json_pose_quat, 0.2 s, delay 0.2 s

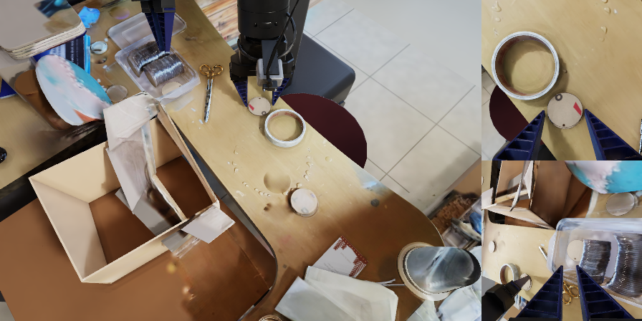R 417 107 98, 39 46 -80, 10 -88 -46, 20. L 319 294 15, 21 27 -94, 79 -62 0, 56. Camera 626 575 549, -30 -34 -89, -75 67 0
{"right": {"position": [0.417, 0.107, 0.098], "rotation": [0.240, -0.949, 0.000, -0.204], "gripper": 0.020}, "left": {"position": [0.319, 0.294, 0.015], "rotation": [0.076, -0.885, -0.432, -0.156], "gripper": 0.056}}

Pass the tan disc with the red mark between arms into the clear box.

{"right": {"position": [0.414, 0.105, 0.112], "rotation": [0.240, -0.949, -0.001, -0.204], "gripper": 0.022}, "left": {"rotation": [0.075, -0.886, -0.430, -0.157], "gripper": 0.057}}
